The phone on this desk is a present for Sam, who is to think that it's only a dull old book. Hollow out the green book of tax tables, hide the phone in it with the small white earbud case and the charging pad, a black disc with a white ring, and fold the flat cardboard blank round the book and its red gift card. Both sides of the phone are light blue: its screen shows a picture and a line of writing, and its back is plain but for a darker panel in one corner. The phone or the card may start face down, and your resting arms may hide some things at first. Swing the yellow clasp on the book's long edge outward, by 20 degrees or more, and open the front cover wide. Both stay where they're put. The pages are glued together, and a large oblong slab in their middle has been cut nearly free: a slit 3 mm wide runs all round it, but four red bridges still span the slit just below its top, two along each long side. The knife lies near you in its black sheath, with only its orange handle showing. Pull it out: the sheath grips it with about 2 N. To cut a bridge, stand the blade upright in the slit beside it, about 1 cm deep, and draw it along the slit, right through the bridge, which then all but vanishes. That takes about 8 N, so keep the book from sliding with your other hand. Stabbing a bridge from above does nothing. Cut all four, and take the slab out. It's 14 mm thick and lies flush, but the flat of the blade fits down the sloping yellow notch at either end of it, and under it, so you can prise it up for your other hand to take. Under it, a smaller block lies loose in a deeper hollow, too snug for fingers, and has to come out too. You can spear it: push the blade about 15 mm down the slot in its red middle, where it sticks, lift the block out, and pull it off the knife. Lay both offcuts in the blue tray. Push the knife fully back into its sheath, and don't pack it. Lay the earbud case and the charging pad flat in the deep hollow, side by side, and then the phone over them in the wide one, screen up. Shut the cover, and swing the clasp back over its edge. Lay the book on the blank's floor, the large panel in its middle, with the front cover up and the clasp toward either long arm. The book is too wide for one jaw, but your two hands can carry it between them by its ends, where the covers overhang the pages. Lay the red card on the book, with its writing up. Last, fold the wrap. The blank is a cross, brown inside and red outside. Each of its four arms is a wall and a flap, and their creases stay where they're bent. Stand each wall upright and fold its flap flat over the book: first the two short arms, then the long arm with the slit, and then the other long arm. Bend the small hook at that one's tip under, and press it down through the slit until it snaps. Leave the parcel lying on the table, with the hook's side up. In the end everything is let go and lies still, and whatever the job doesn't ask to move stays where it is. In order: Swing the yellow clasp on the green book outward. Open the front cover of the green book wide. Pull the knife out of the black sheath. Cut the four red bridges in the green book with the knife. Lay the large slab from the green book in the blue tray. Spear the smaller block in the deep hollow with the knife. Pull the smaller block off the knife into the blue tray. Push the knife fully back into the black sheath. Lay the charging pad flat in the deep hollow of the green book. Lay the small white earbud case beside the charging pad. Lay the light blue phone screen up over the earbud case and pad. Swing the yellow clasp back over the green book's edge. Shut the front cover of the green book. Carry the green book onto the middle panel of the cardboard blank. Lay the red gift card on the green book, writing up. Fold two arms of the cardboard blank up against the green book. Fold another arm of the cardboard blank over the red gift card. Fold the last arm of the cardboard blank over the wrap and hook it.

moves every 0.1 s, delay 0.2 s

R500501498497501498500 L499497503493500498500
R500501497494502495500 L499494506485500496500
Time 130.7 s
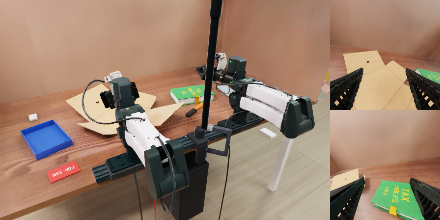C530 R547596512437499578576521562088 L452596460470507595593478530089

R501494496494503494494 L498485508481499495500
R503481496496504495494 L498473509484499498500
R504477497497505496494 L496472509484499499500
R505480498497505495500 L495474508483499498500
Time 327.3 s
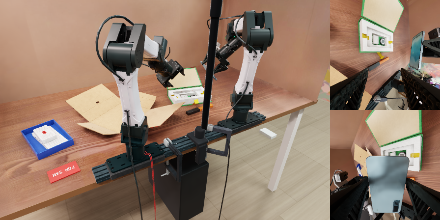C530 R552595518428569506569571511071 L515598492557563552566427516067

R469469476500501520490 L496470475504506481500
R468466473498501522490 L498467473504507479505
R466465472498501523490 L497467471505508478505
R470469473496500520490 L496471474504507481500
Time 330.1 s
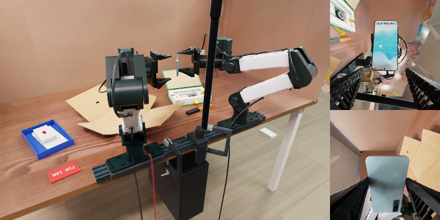C530 R514577487401502514502600500071 L505576467588502547499400505088

R501489496503499503490 L499492493505502501500
R501489496503499503490 L500492493505502501500
R501489495503499503490 L500492493505502501500
R501489496503499503490 L500492493505502501500
R501490496502499503490 L500492493505502501500
R500492497 L500492493505502501500
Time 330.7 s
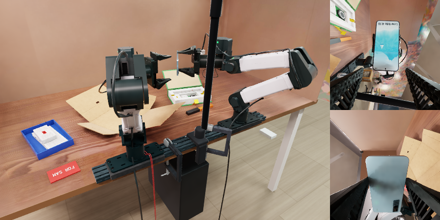C530 R515576487401501514501600500071 L505576467588502547499400505088

R500492497 L499494494504502501500
R500492497 L500496496503502501500
R500493497 L500498498
R500493497 L500498499
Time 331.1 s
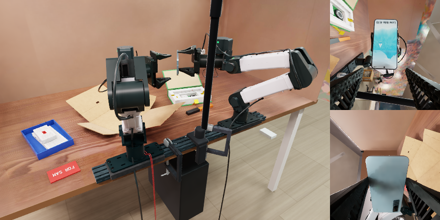C530 R515576487401500514500600501071 L505574465589501546500400502088

R501493498 L500498499
R500493498 L500498500
R500493498 L500498500
R500493498 L499498500
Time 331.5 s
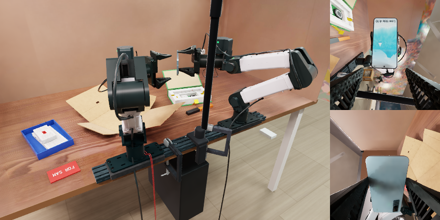C530 R515576487401500514500600501071 L505574465589501545500400501088

R501494498 L499498500
R500493497 L499498500
R500494498 L500498500
R501494498 L500498500
R501494498 L500498500
R501494498 L501496506501500507500
R500494498 L503495511501500513500
R500494498 L504485517510500519500
R500495498 L504482521516500523500
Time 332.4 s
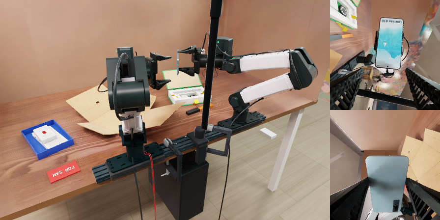C530 R515576487401500514500600501071 L505577465589508544502401513088

R500495498 L508487517515500519500
R500495498 L511492513514500514500
R500495498 L514495508509499508500
R500495498 L515497506504499504500
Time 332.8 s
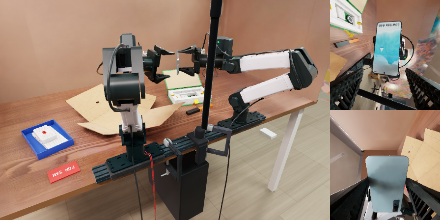C530 R515576487401500514500600501071 L507573469588519544520402503088

R500495498 L511497505502498502500
R500496499 L506502504
R500496500 L503507503
R500497500 L502510501
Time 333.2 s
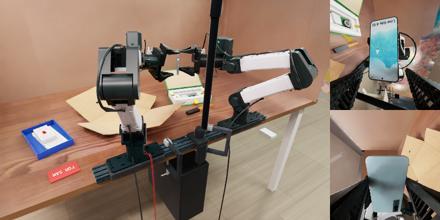C530 R515575486401499513499600501071 L511572471587520545524403497088

R500497500 L503513500497500500500
R500497500 L503513499
R500497500 L504513500
R500497500 L504512500
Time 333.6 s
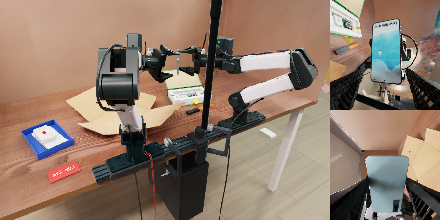C530 R515575486401499513499600501071 L511574471586520546524403497088

R500497500 L503509500
R500497500 L503508500497500500500
R500497500 L503507500497500500500
R500497500 L503507500497500500500
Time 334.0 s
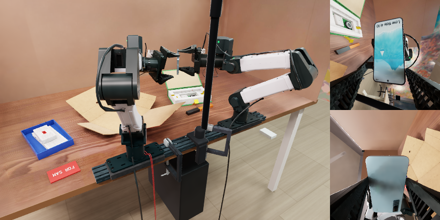C530 R515575486401499513499600501071 L511575471586520546524403497088

R500497500 L503506500
R500497500 L503506500
R500497500 L503506500
R500497500 L503506500
R500497500 L503506500
R500497500 L502506500
R500497500 L501505500
R500497500 L501505501
R500497500 L501505501
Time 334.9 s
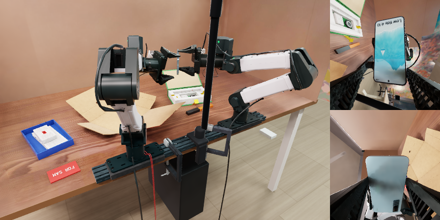C530 R515575486401499513499600501071 L511576471587520546524403498088

R500497500 L501505501
R500497500 L500505501
R500498500 L500505500
R500497500 L500505500
R500498500 L500505500
R500498500 L500505500
R500497500 L500505500
R500497500 L500505500
R500497500 L500504500
R500496500 L500503500
R500496500 L500503501
R500496500 L500503500
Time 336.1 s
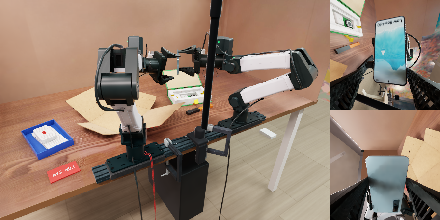C530 R515576486401499513500600501071 L511576471587520546523403498088

R500497500 L503503500499500495500
R500496500 L505502500498500489500
R500497500 L507503499495500484500
L507503497491501482500
L507502496488502484500
L507501497488502486500
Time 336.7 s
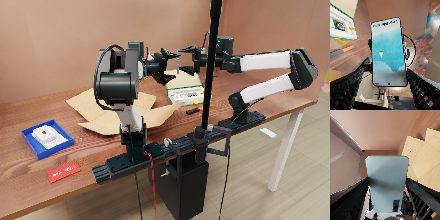C530 R515574486401499513499600502071 L513575472588505548512401490088

L505500498490502491500
L502501499492501495500
R500502500 L501500499495501497500
R500502500 L500500499497501499500
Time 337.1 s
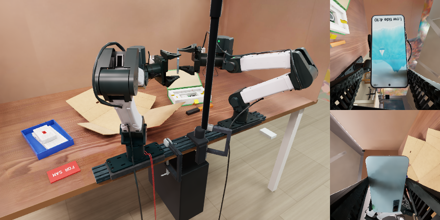C530 R515574486401498513498600502071 L515575471589499546501400497088

R500502500
R500502500
R500502500
R500502500
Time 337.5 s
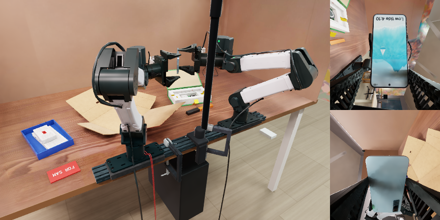C530 R515574486401498513498600502071 L515575471589499546500400499088

R500502500 L500500500499500499460
R500502500 L500499500499500499460
L500505500498501500460
L500504500498501500460
L500504500498501500460
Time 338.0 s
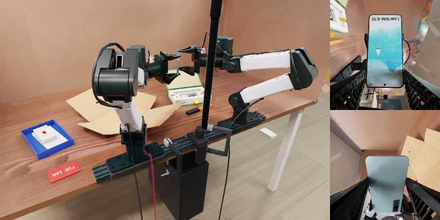C530 R515575486401500513500600502071 L514574471589498546499400498071

L500504500
L500504500
L500504500
L500504500
L500504500
L500504500
